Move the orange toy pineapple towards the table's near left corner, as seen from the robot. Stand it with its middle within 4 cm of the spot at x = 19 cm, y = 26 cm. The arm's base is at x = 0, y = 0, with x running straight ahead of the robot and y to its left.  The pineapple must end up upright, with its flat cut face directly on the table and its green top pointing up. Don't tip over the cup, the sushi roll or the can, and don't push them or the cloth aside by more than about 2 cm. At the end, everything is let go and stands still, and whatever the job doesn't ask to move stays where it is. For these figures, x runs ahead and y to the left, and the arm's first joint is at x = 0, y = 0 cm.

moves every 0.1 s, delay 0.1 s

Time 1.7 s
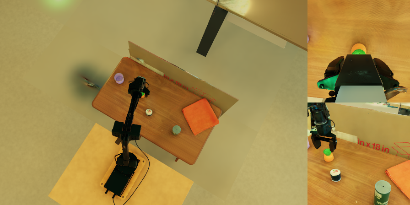C576 R484801339499600497407500537052

R501498501
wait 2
R502510502
R504519503499501501500
R504528500
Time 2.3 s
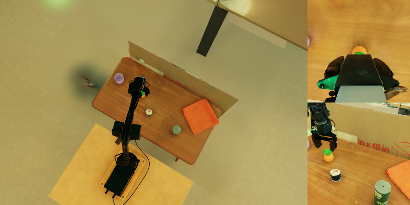C576 R484802340500600499407500537052

R502531498
R501523497
R500516495
R501509496499500500460
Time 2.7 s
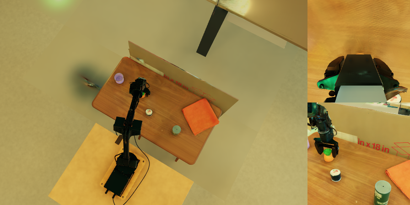C576 R484810341500600500407500536052

R501505496499500500460
R500503496498501501462
R500503496498501501467
R500503496498500501467
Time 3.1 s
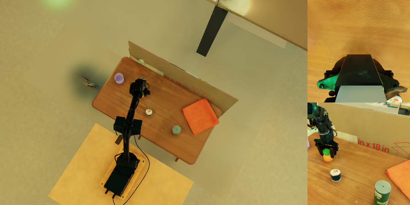C576 R484811342500600500407500536034

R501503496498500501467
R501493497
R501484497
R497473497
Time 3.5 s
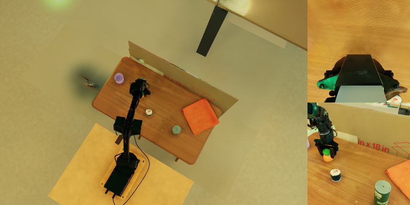C576 R484811341499600498407500536034

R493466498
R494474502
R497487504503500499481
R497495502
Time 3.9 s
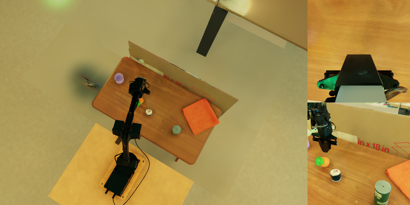C576 R484803339499600497407500536000

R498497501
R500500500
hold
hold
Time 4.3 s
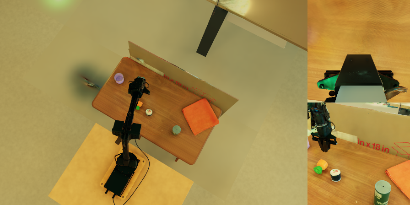C576 R483803339499600497407500536000

hold
R498491494508500496540
R497484487517501493540
R491480476531501487540
R488481468540502483521
R484492463538499484508
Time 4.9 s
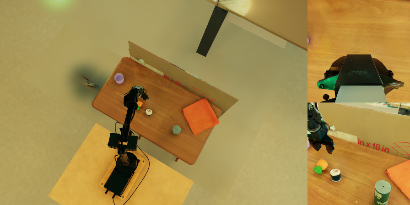C576 R484799333515595528409502541046

R488501470528499487500
R487506478518496493500
R489510488511496496500
R492515493505497498500
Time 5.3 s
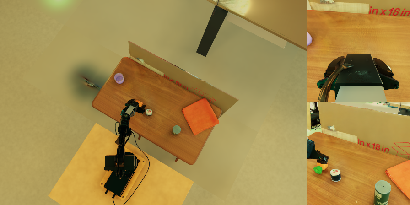C576 R481799324531574560410501544051

R496511497
R498507497
R499503498
R499502499
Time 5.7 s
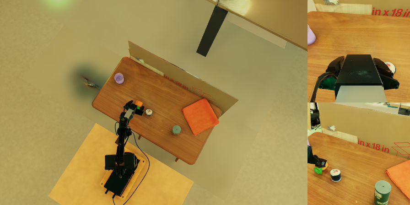C576 R479801323530570565409500542051

R499502499
R499502499
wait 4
R502507503
R503514506500499500500
R504520506
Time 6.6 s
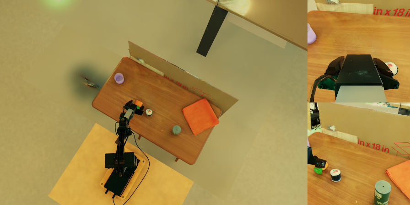C576 R479802324529570566408500540051

R505522507
R506518506
R506513505
R505506505
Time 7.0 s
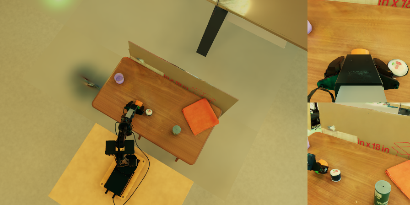C576 R479811325527572564408501538051

R504502505
R503499504
R503498504
R503498504
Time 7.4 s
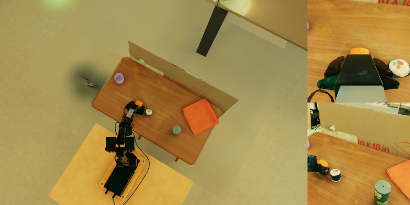C576 R479812325527572564408501538051

R503498504
R503498503
R503498502
R502499502
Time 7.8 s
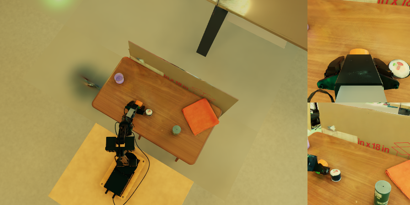C576 R480812326528572564408501539051

R501499502
hold
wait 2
R501498502
R502497504
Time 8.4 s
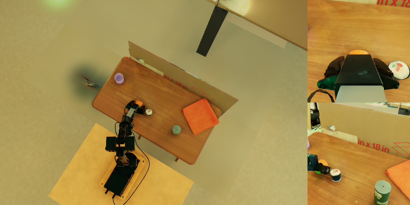C576 R480812326528572564408501539051

R502498503500501500460
R501499501500500500460
R499500500500499500462
R499500500500500500466
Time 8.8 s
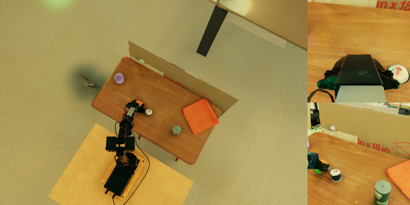C576 R481811327529571565408501539035

R499501499499500501466
R499500499499499501466
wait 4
R499493500
R499485500500501500490
R495479501497501502490
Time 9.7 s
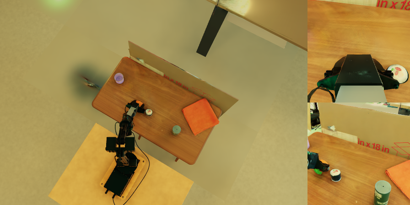C576 R481811327529572563408503539035

R490474503494499503490
R485475504490499504490
R482481503490498506490
R473481501483497508490
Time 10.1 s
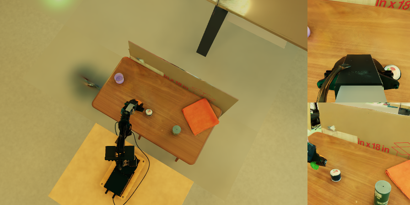C576 R479804326527580553408504540035

R466482500473497511490
R460484500467496513490
R460491500464495514490
R461498497460495514490
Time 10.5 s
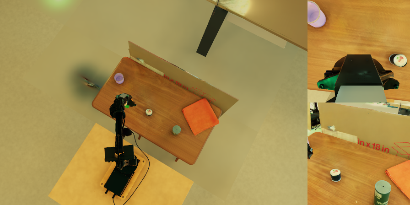C576 R467797326512598518407505536035

R461502498459495514490
R462504498460495514490
R463510497462495513490
R463513496464495512490
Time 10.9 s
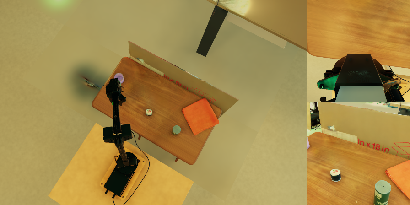C576 R453796324493593463405505530035

R468518496470495510490
R472521497476496508490
R481522497484497505490
R487521497490498503490
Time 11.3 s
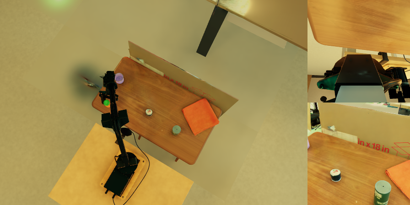C576 R441802324484572432403502526035

R492515497495498501490
R495511497
R497505498
R498501499
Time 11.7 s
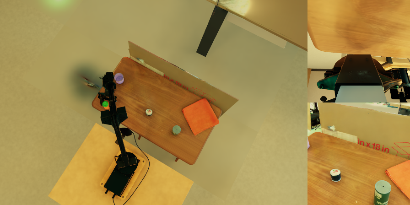C576 R439807323484567427403503525035

R498501499
R498500499
R498500499
R498500499
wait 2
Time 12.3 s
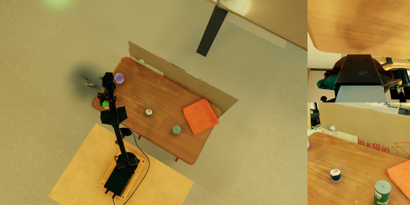C576 R439807323484567427403503524035

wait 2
R500503500
R500506500
R500506499
R500506499
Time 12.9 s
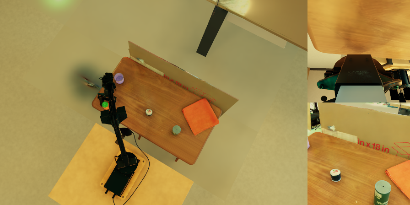C576 R439808323484566427403502523035

R500507500
R501508499
R501508499
R501506499
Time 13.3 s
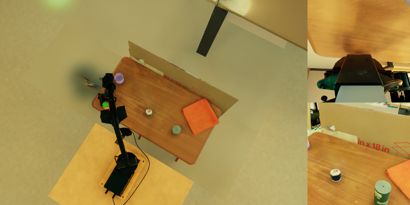C576 R438811323484567427403502523035

R500506499
R500504499
R501504499
R501504499
R500503499
R500503499
R500503499
R500503500
R500502500
R500500500
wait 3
R500500500500500500517
R500500500500500500517
